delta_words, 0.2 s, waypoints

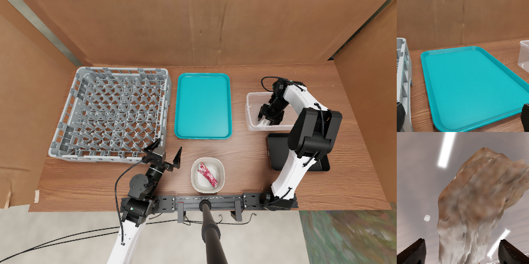R 341 771 323, -5 99 -14, 91 -1 -41, 58. L -124 613 155, 38 11 92, 92 -4 -38, 94. Camera 790, -1 95 33, 100 1 0

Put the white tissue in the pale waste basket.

R left 2 down 6 near 1 tipaway 0 close 6 L right 0
